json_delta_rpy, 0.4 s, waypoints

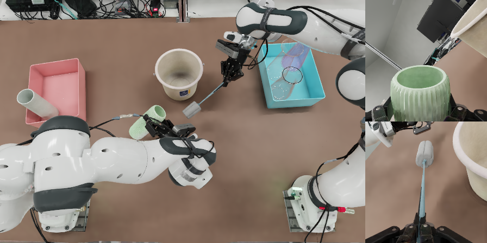R 454 -181 163, -57 34 -75, 78 51 -37, 2. L 300 137 169, 79 61 -5, 36 -52 -77, 73. Camera -62 -14 1057, 35 2 -94, 0 -100 -2

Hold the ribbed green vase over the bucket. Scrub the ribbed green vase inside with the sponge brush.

{"right": {"position": {"x": 6.5, "y": 20.4, "z": -83.2}, "rotation": {"roll": 18.0, "pitch": -7.4, "yaw": 5.7}, "grip": 0.00}, "left": {"position": {"x": 0.0, "y": -0.1, "z": 0.2}, "rotation": {"roll": 0.0, "pitch": 0.1, "yaw": 0.0}, "grip": 0.38}}
